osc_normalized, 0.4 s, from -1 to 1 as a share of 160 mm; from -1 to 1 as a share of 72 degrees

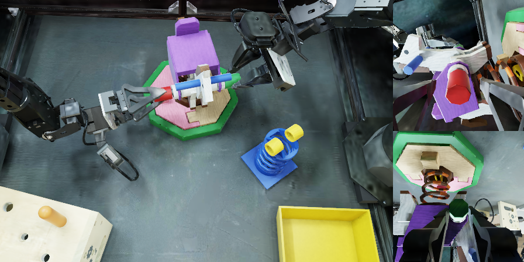R 129 -109 141, -15 68 -72, -96 -27 -5, 26. L 90 36 132, 27 -96 2, 31 6 -95, 52. Camera -261 -11 699, 44 -4 -90, 1 -100 5

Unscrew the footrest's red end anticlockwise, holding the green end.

[-0.002, -0.003, -0.014, -0.005, 0.000, -0.003, 1.00, 0.000, 0.004, -0.005, 0.002, 0.004, 0.000, -0.77]
